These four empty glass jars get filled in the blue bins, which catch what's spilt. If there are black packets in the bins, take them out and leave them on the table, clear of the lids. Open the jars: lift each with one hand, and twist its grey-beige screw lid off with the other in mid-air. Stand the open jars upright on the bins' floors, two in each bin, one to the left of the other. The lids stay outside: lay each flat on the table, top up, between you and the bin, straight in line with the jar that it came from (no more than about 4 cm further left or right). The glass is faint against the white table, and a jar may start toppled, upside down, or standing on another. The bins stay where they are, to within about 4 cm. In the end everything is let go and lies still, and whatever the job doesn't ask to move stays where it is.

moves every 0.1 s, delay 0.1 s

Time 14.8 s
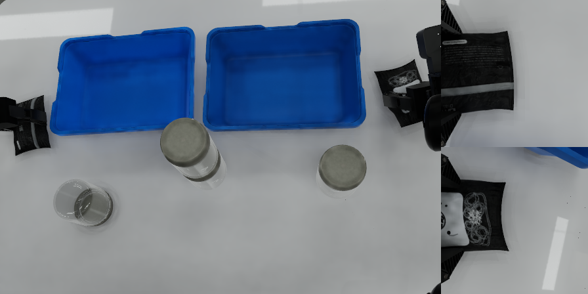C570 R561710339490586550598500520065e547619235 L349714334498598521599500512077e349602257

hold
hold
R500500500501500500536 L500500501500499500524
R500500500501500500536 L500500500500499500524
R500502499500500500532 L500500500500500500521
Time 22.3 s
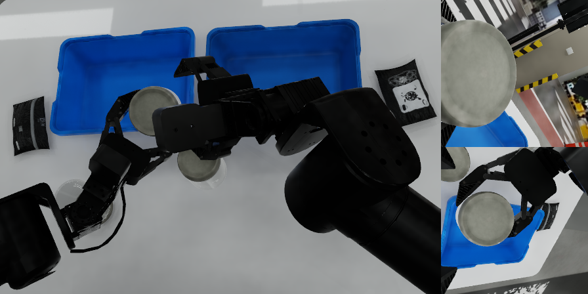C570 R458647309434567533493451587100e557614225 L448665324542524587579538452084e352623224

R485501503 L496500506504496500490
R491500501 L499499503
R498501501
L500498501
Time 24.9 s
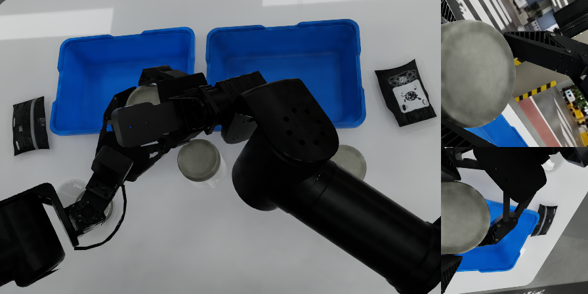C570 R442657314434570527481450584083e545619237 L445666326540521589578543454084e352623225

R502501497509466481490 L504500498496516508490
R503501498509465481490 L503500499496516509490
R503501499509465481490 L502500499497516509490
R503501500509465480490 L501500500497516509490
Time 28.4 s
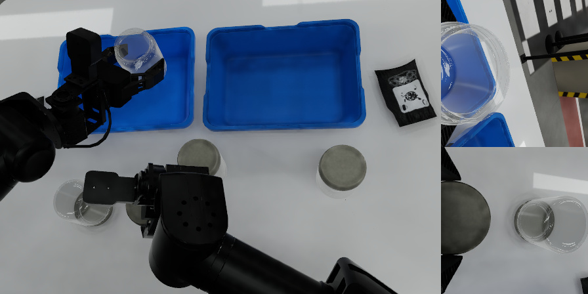C570 R431693279452587505503496600083e522633223 L433682359536553577590502456084e364624242

R498537492497504500490 L501544507
R501530498 L502542503
R500525498 L501535500
R500517500 L501520501
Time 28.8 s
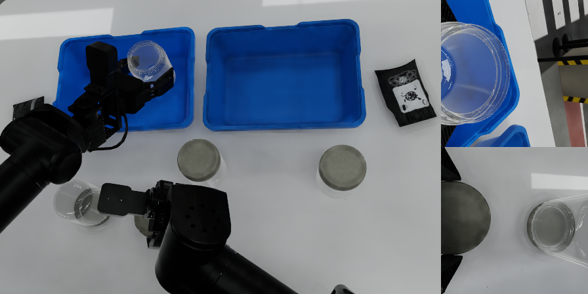C570 R430708275452587505510500599083e518635217 L433699362535554577591499459084e374627244

R500512500e503499505 L501512500
R499505501e505498506 L502504500
R501502503 L502502500
R500500503501500500519 L502502499500501500516
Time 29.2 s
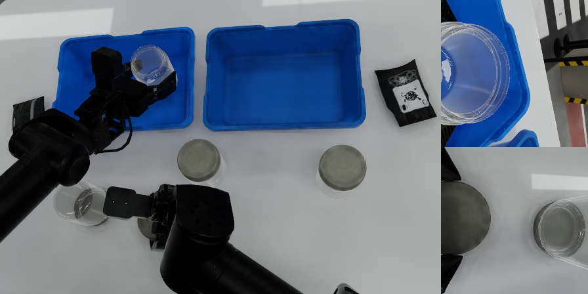C570 R430713275451587504511501599083e518635217 L432703362534554577591499460084e378628245

R500500501501500500519 L502502498500501500516
R500500501501499500517 L501502498500501500515
R500500501501499500510 L501502498500501501510
L501502498
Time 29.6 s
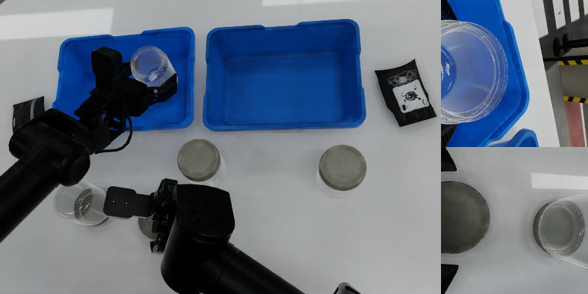C570 R430713275451587505511500599097e518635218 L433703363535554577591499459096e378628246

hold
hold
hold
R502492500 L498494496
R503484500 L497488493
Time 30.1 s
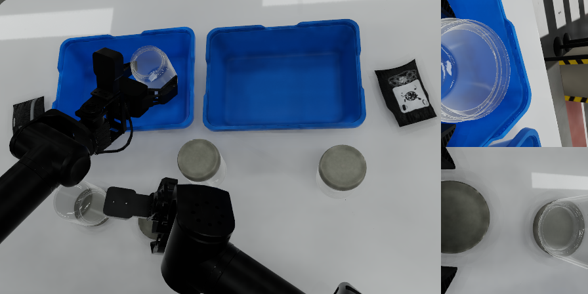C570 R430712275451587505510500599100e519635218 L433703362535554577591500459100e377628245

R504466500 L493475485
R505452500 L491464479
R505444507502498507500 L489458475
R505444512503495512500 L490457474
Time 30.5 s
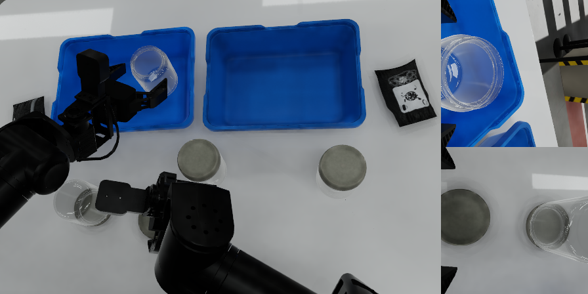C570 R432698275450587505510500600100e523634219 L429693355534555576591500459100e366626239

R512448523504492518500 L490460474
R512451529505490524500 L490462474500502501500
R519455537506490527500 L489472469501509508500
R519457538505489528500 L487478467502515514500e466477490
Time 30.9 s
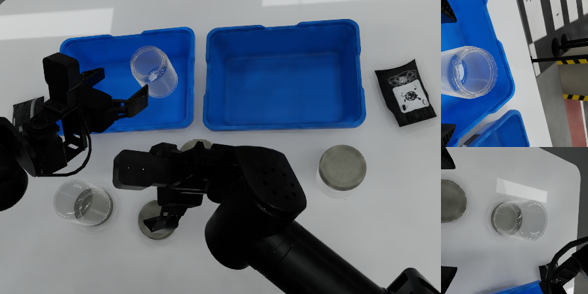C570 R434677283426568500496495600100e534630219 L425679344535556575590503456100e352621232

R521459539505489528500 L487491461502523523500e465470497
R520459541506489528500 L487497458502529529500
R517462538506490526500 L485502456502532532500
R514466535505491523500 L486503456502533533500
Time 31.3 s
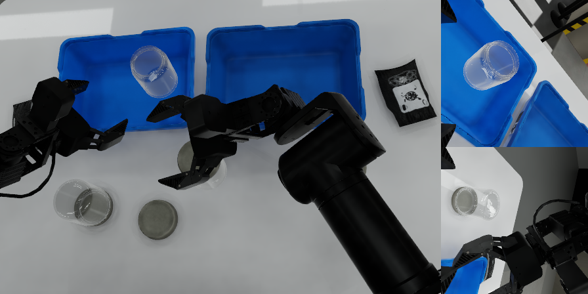C570 R440659297406533488481483597100e536628227 L418676328538567564563532429100e338608231

R510474527503493518500 L486505454502534534500
R507481522502495513500 L487504454502534533500
R504490512501497507500 L486505453502534533500
R502495507500500503500 L485506453501533533500
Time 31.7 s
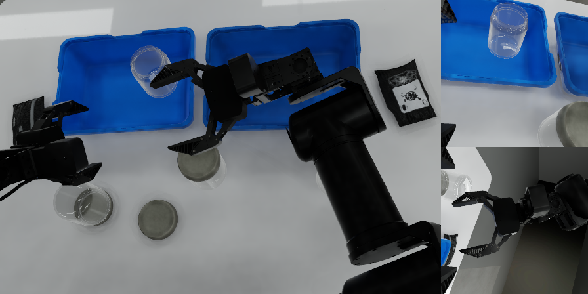C570 R444649306403511479477474594100e527626240 L411678311528582550502552414100e331596235

R501498502e505496504 L486507454501531531500
Re507496504 L491505470500520520500
L490506468500521521500
L485504464502529529500
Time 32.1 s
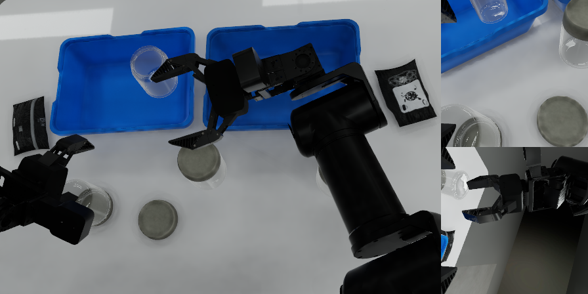C570 R444648307403509479478473594100e527625242 L406679296512589544451544425100e329591236

L482509451500532534500e499502494
L483508459501529530500e500505494
L485510464501526526500
L488512479500518519500
